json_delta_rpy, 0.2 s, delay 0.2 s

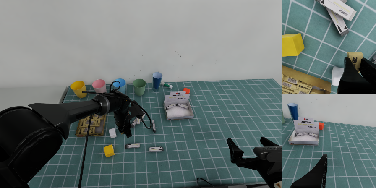R 177 -318 177, 93 -10 -35, -5 -99 15, 100. L 301 115 46, 0 -1 -100, -90 -43 0, 20. Camera 25 49 603, 66 -3 -75, -3 -100 1

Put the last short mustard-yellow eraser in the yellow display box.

{"left": {"position": {"x": 1.4, "y": 8.5, "z": 4.8}, "rotation": {"roll": 0.0, "pitch": 0.1, "yaw": 7.7}, "grip": 0.14}}
